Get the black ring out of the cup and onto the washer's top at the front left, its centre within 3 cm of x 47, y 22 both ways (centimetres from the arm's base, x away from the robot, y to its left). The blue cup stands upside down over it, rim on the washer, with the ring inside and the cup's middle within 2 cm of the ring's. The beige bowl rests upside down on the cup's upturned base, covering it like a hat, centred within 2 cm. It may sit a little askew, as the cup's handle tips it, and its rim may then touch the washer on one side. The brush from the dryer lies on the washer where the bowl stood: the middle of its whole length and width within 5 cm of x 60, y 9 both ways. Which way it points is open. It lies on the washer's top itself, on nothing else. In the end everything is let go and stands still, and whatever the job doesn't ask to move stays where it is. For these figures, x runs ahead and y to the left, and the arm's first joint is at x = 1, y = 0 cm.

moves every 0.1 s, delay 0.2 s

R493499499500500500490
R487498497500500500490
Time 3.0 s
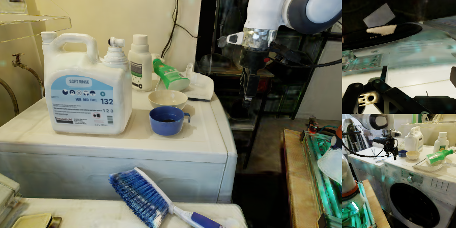C528 R561567396500600497480497402088e668455372

R472496494500500500483
R458495491501500500491
R455495491501501500493
R450496490500501500491
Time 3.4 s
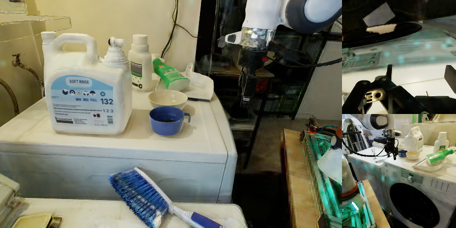C528 R559566396500600497480498402072e666454373

R448497490500501499490
R445497490500501499493
R455498492
R455499492
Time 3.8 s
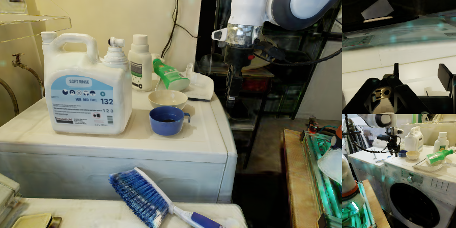C528 R546565393500600498481498402059e656453375

R453499492
R449498492502501499500
R458499493
R457500493
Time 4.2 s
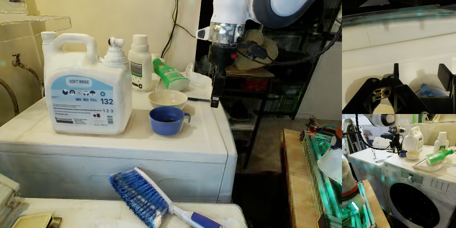C528 R534564390499600497480497402059e645453377

R456500493
R452499492
R460499493
R463501494
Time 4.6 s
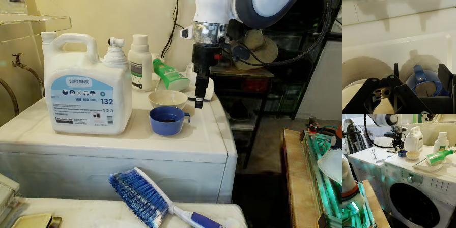C528 R522564387498600498480498402059e635454379

R467501495
R470500496
R474500496
R478499496
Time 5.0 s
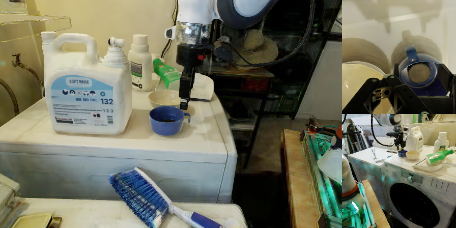C528 R512565385498600498480498402059e625456381

R482499497502501498500
R485499498
R487499498
R488498498
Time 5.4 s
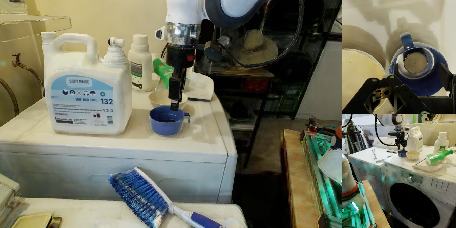C528 R505566384499600499480498402059e619458382

R488498498
R489498499
R492499499
R495499500
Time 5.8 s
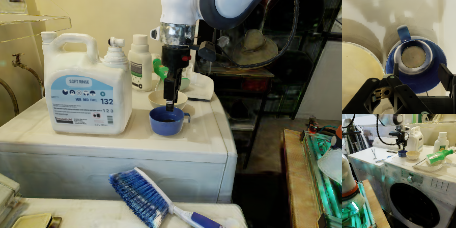C528 R503566383499600499480499402059e617459382

R498498500
R499498500
R499497500
R499497500
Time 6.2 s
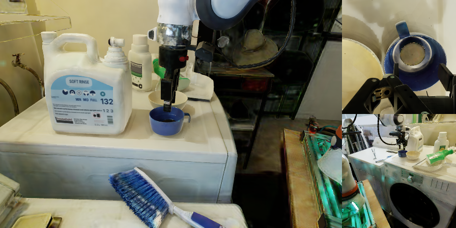C528 R501566383499600499480499402059e615460382

R500497500
R500498500
R500498501
R500498501
R500498500
R500498501
R500498501
R500501501
R500503501
R500510501
R500516501
R499522501
R498527500
R498529500
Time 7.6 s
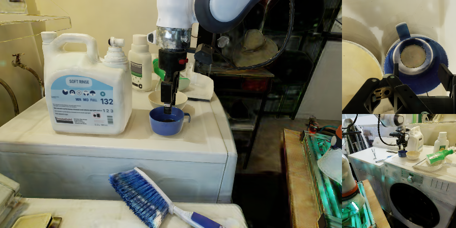C528 R502569383501600499480499402059e614461383

R499529500
R499525500
R500522501
R500516501
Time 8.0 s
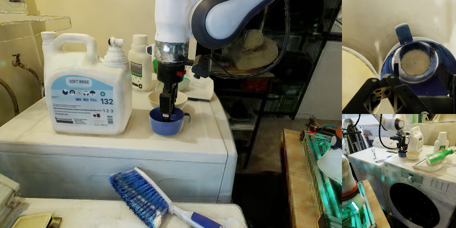C528 R501577383501600499480499402059e611463383

R500512501
R500508501
R500505501
R500503501
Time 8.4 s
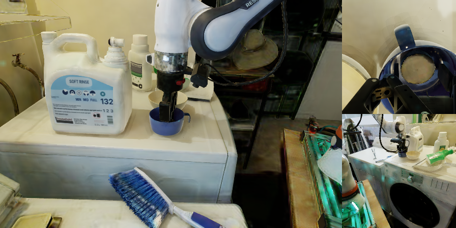C528 R501582383501600499480499402059e609464384

R500503501
R501503501
R501503501
R501503501502500501460
R501502501501500501460
R501502501501500501460
